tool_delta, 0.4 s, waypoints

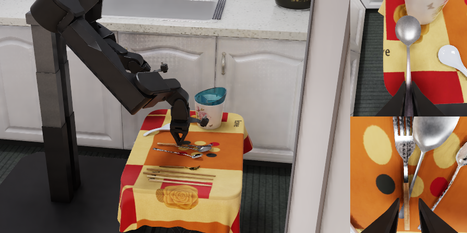R 18 1021 1792, 0 100 -1, -13 -1 -99, 28. L -65 953 2056, 57 81 -10, -17 0 -99, 9. Base. Camera 1052, 0 46 89, 100 0 0

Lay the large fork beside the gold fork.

R502497508501501499501 L500500500500500500491
